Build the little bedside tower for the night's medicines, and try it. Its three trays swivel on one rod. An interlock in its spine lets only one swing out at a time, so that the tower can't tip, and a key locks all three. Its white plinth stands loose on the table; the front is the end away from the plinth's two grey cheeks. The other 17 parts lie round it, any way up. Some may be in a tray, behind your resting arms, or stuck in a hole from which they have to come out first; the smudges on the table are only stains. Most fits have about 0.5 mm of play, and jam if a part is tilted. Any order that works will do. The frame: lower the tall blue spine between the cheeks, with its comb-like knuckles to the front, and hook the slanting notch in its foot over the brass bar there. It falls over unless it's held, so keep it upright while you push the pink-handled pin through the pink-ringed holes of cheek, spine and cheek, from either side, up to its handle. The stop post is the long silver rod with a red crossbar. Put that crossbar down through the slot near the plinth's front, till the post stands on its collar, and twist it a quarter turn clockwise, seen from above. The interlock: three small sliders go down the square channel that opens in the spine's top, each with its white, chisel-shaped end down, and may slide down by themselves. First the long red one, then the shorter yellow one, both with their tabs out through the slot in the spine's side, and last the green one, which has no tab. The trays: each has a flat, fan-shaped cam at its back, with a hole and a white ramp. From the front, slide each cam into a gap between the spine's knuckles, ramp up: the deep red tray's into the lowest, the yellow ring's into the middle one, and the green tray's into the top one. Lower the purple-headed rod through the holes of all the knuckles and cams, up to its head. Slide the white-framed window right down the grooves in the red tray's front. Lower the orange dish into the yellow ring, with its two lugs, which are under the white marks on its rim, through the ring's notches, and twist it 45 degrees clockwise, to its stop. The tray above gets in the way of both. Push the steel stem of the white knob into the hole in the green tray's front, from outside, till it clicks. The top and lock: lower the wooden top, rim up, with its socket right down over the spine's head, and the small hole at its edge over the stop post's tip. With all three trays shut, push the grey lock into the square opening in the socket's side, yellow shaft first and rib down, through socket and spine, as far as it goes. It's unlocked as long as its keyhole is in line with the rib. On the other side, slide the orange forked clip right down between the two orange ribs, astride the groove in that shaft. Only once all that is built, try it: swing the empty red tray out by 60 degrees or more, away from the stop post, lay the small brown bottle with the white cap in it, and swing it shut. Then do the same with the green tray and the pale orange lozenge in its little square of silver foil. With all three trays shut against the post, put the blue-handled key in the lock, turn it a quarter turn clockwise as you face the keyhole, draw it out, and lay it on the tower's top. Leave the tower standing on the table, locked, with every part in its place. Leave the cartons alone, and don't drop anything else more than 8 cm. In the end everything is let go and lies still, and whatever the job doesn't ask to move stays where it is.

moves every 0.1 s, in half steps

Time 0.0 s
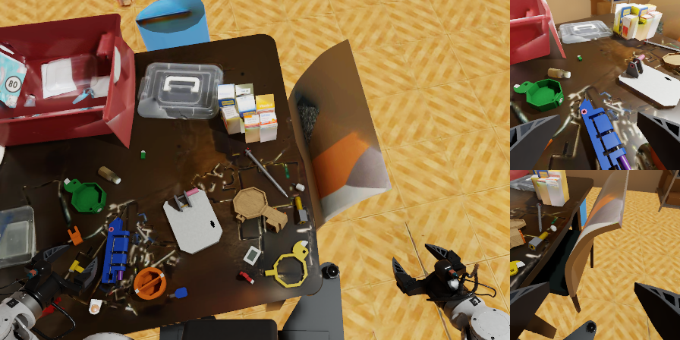C568 R593758296471559575593500536089e592687180 L388757298532558575593498462090e422739196

R502498507e505498504
R508494523501502498500e517494515
R514490546501506496500e532488532
R514486566501508496500e546482550
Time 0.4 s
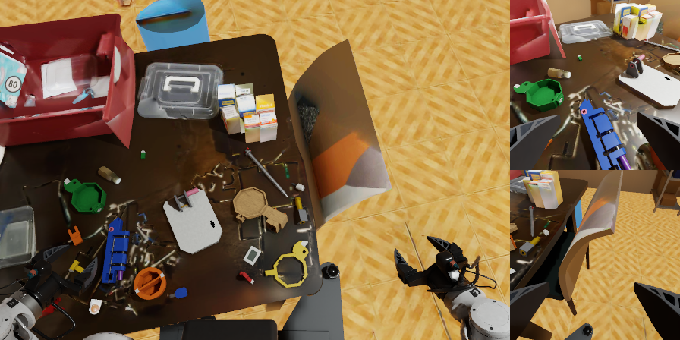C568 R596756303474559577594498533089e596685184 L388757298532558575593498462090e422739196

R509486586499508498500e557480570
R500488602499508498500e562480590
R487492613499508498500e561480607
R467502615494510498500e555486622
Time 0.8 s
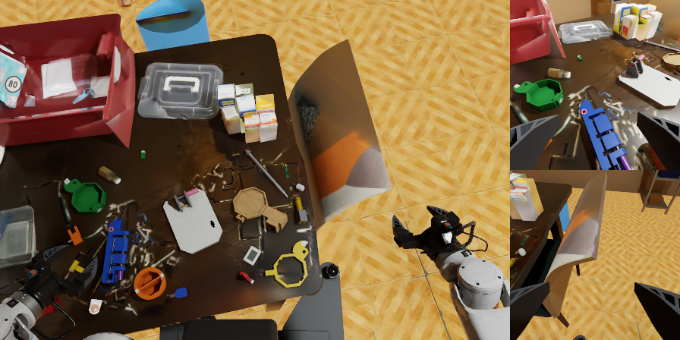C568 R596755324482560578597497524089e607682203 L388757298532558575593498462090e422739196

R444510615492508498500e544494631
R421520609490506499500e533500640
R405532594485506502500e518508642
R387540576483504501500e504518640
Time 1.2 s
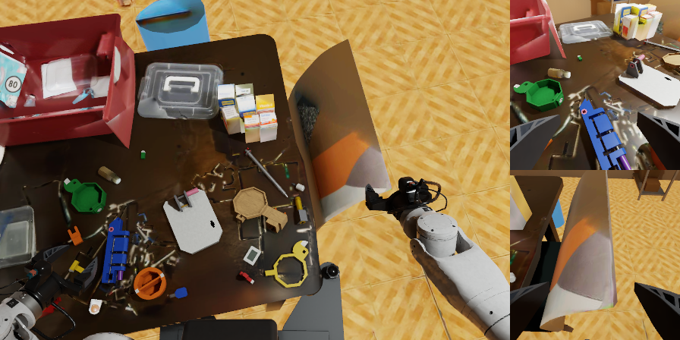C568 R581760345488567573599499517089e613682230 L388757298532558575593498462090e422739196

R377544559481502501500e489526632
R372546541480500503500e478530623
R375544523481500501500e471530608
R386540507481498501500e468530591
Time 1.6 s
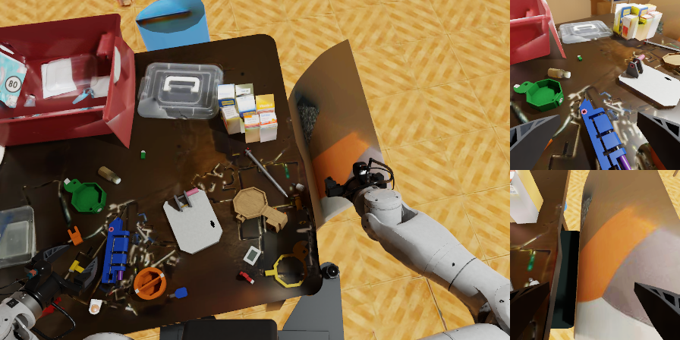C568 R557769351489577563599502514089e609688253 L388757298532558575593498462090e422739196

R401532499483496501500e469528572
R426524496487498501500e473522551
R454514495492498500500e483514531
R482504497e492504512
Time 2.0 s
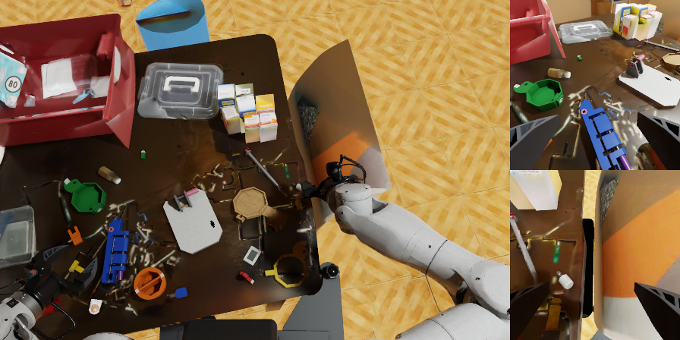C568 R544773350488582557599503516089e605692263 L388757298532558575593498462090e422739196

hold
hold
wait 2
R496502507499502502500e496504505
R481502522498506506500e486512519
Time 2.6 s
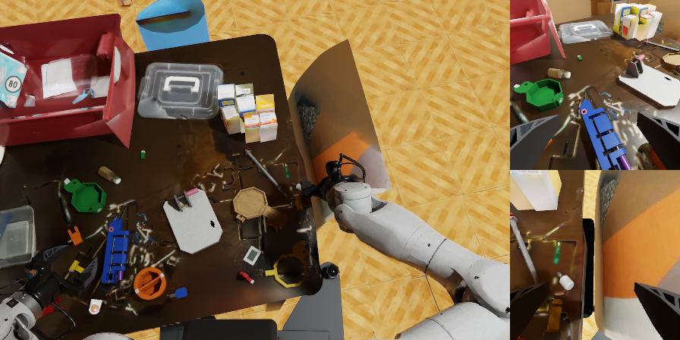C568 R543773351488582556599504514089e603693265 L388757298532558575593498462090e422739196

R457502540497510512500e473524538
R431502553492516521500e458538553
R404504558487522530500e442552558
R380506557481526538500e426564562
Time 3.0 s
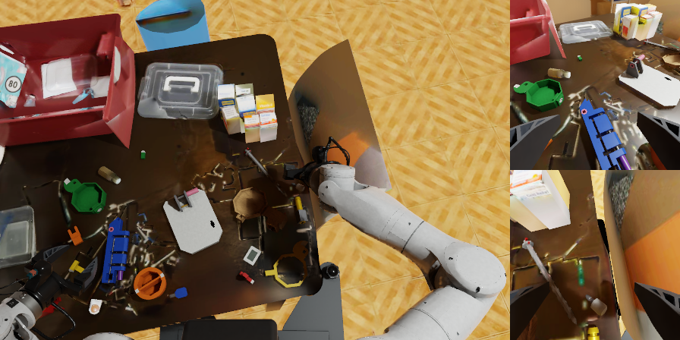C568 R528775361482584551598521500089e594701274 L388757298532558575593498462090e422739196

R357512543472530546500e411574558
R341518526464532554500e400580546
R329522501454532560500e391582533
R329522480445532561500e386580520
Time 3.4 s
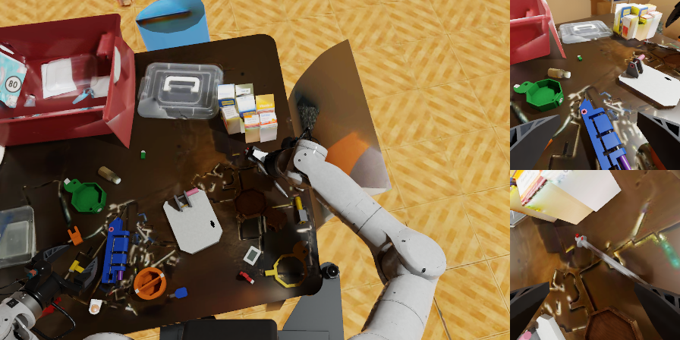C568 R496778364458585532579552468089e574716283 L388757298532558575593498462090e422739196

R330520462441530562500e386576505
R340516448437526559500e391566494
R359510441439522553500e402556485
R383504444448518545500e418542481
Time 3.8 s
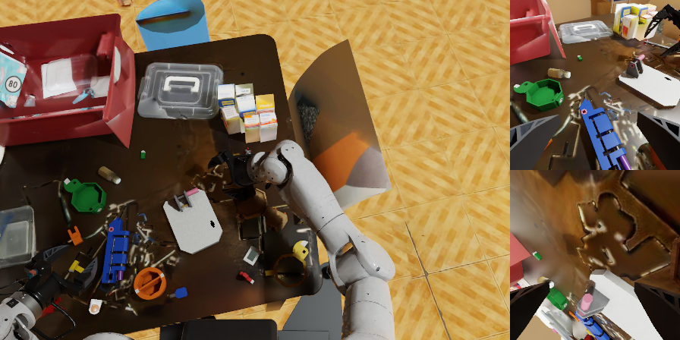C568 R465781353430571508548555432089e554728282 L388757298532558575593498462090e422739196

R411500454459514534500e440530483
R448500471476508520500e464518488
R480500490491502510500e485508496
hold
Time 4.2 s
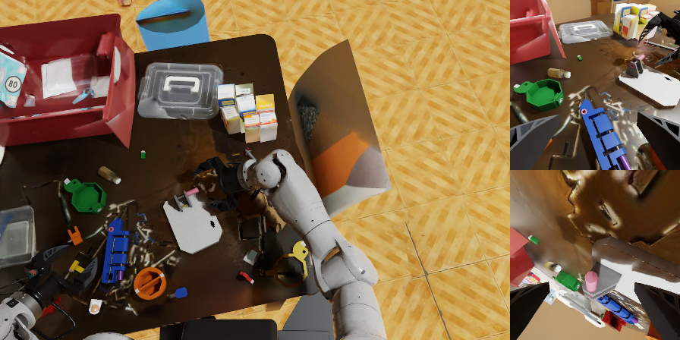C568 R456781348421562501538550422089e547732280 L388757298532558575593498462090e422739196

hold
hold
hold
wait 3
R492504500500500500460
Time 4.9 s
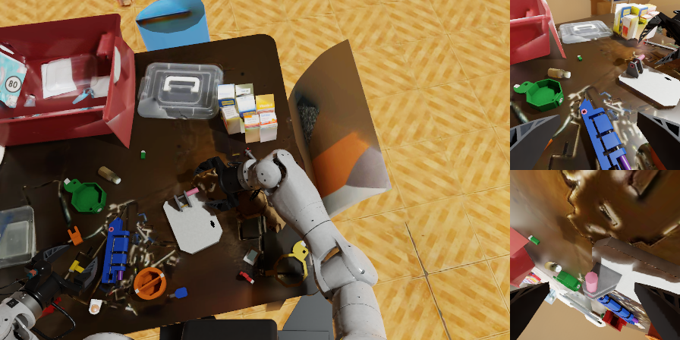C568 R456781348421561501538550422082e546732280 L388757298532558575593498462090e422739196

R487508501500500500460
R488510499501500498461
R490510499499500498480
R488510499498500499492
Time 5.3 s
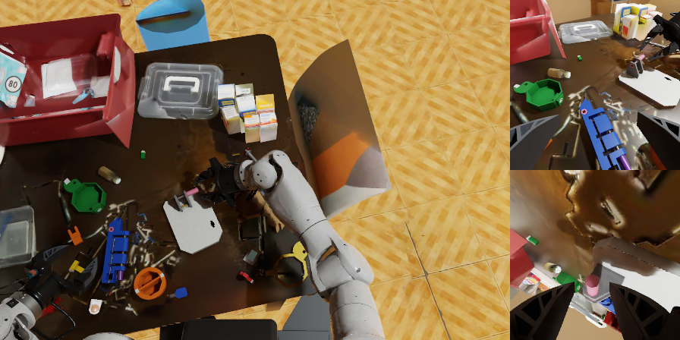C568 R453782348421561501537550422037e544731281 L388757298532558575593498462090e422739196

R488510499e480504496
R492510498e483506493
R492508498
R494508498
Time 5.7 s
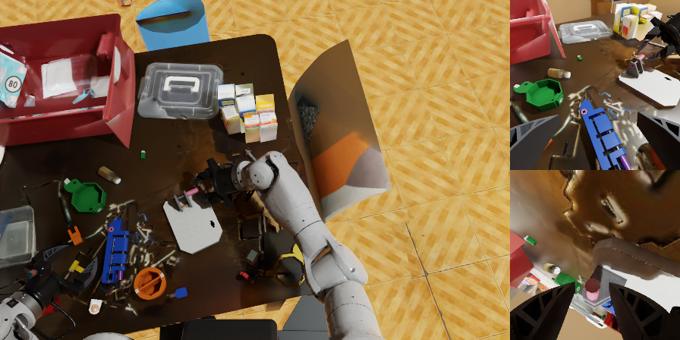C568 R452784348421561501537550422037e541732280 L388757298532558575593498462090e422739196

R494508498
R494506500
R494508500
R494506498
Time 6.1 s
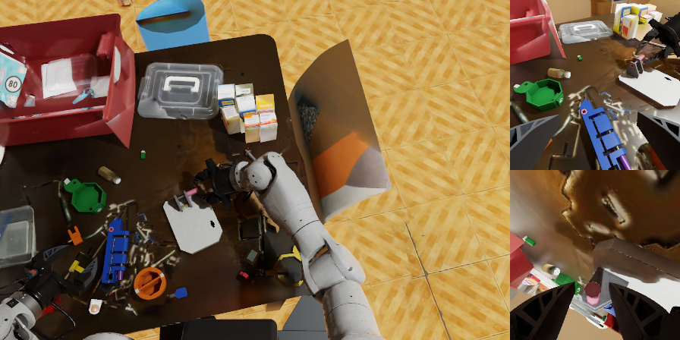C568 R450785348421561501537550421036e540732281 L388757298532558575593498462090e422739196

R494506498
R494506498
R494506498
R494508498
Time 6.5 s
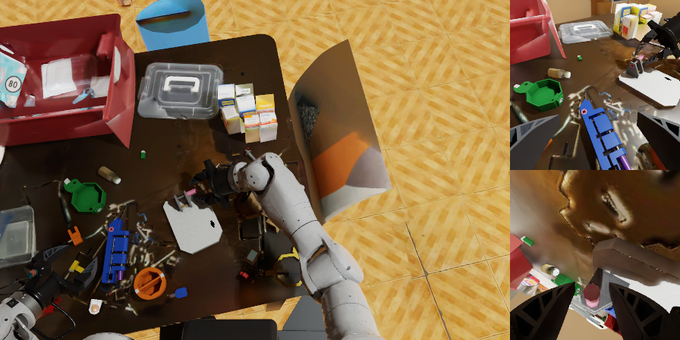C568 R449786348421561501537549421036e539731281 L388757298532558575593498462090e422739196

R494508500
R494506498
R494506498
R494506498
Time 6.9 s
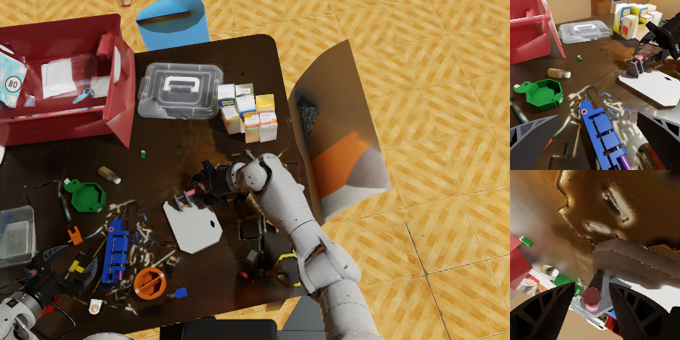C568 R448787348421561501537549421036e538731281 L388757298532558575593498462090e422739196

R498504499501500498463
R500502500501500498463
R500502500501500498478
R500502500501498498486
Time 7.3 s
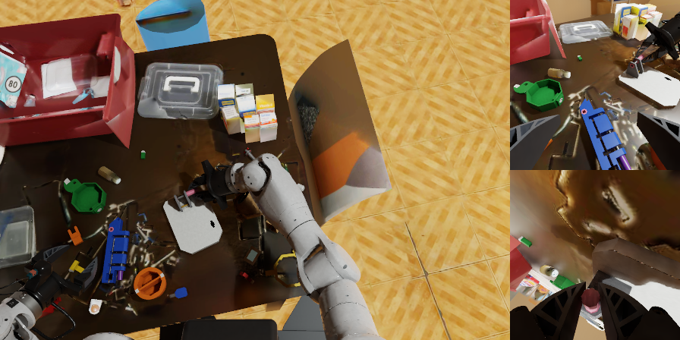C568 R448787348421561501537549421014e537731281 L388757298532558575593498462090e422739196

R500502500501498498486
R500502500500500500486
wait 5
R504502501
R508502502
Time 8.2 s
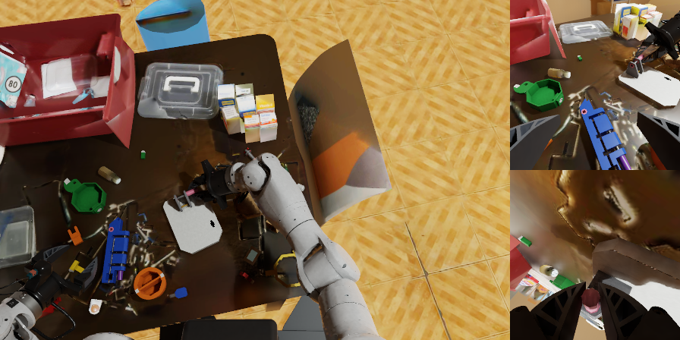C568 R447787348421561501538550422014e537731281 L388757298532558575593498462090e422739196

R510502503
R512502503
R510502503
R510502503
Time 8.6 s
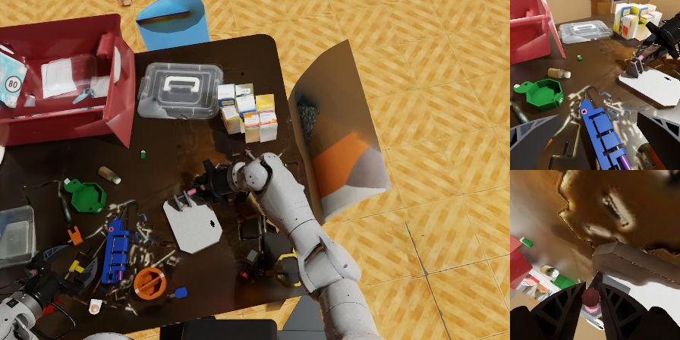C568 R449787349421561501537550422014e538731282 L388757298532558575593498462090e422739196

R511502505
R513502506
R513502506
R510502503
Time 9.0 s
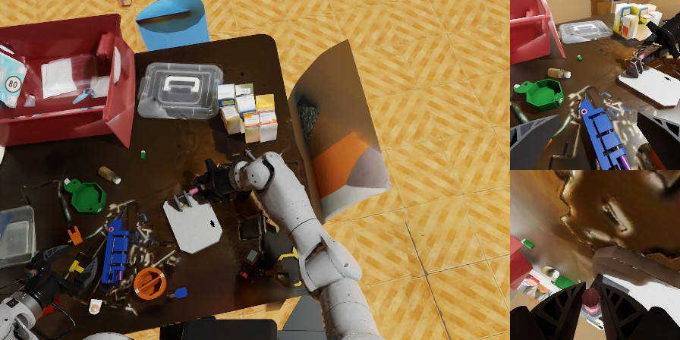C568 R450787349421561501537550422014e538730282 L388757298532558575593498462090e422739196

R508502502
R506502502
R506502502
R504502501
R504502501
R504502499
R504502499
R504502501
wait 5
R510502503
R517502507
R521502508
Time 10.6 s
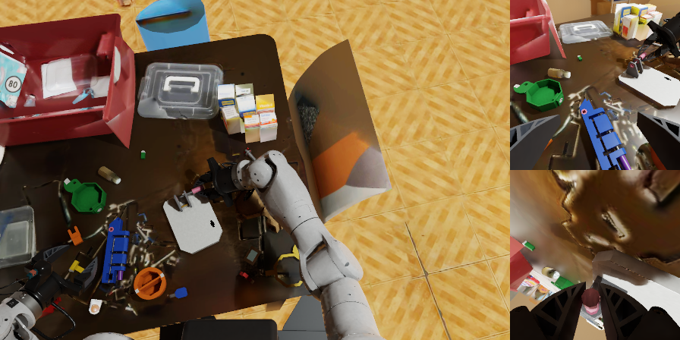C568 R452787350421561501538550422014e539730282 L388757298532558575593498462090e422739196

R515502506
R513500506
R513500506
R515502506
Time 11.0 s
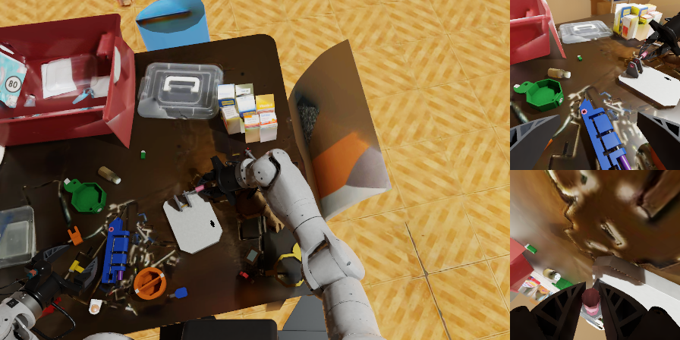C568 R454787351421561501538550422014e539729283 L388757298532558575593498462090e422739196

R513502506
R513500506
R510500503
R508500502
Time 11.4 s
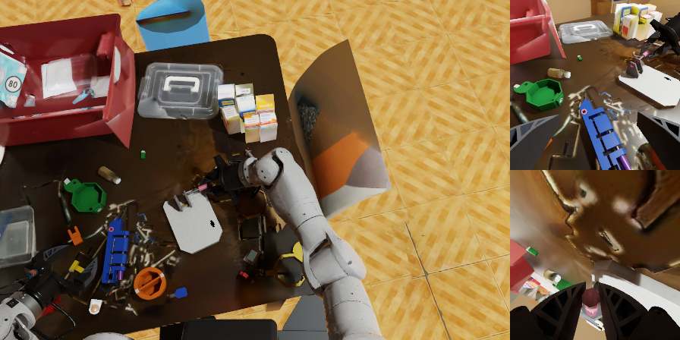C568 R456787352421561501538549422014e540729283 L388757298532558575593498462090e422739196

R505500504
R505498504
R507498504
R507496506
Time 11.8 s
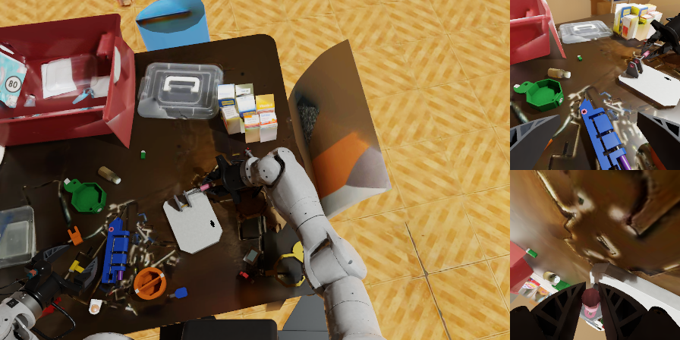C568 R458788353421562500538549421014e540729283 L388757298532558575593498462090e422739196

R507496506
R507494506
R507494506
R507496506
